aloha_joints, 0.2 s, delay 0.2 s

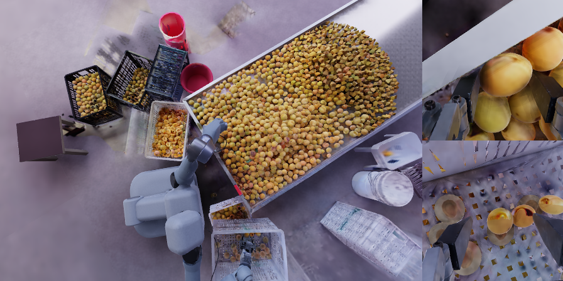R joints -144 8 97 115 31 -25 -48, 379 -351 -18, 33 34 -88, 89 -42 17, 64. L joints 90 67 11 -110 65 -24 -37, 233 483 20, -18 -6 -98, 17 98 -9, 48. Camera 197 291 1417, 3 11 -99, 98 -18 1
[1.568, 1.164, 0.186, -1.919, 1.131, -0.426, -0.638, 0.47, -2.520, 0.144, 1.696, 1.999, 0.550, -0.438, -0.838, 0.63]

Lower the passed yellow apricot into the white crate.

[1.492, 1.218, 0.224, -1.914, 1.179, -0.449, -0.745, 0.42, -2.413, 0.226, 1.864, 1.960, 0.584, -0.345, -1.126, 0.59]
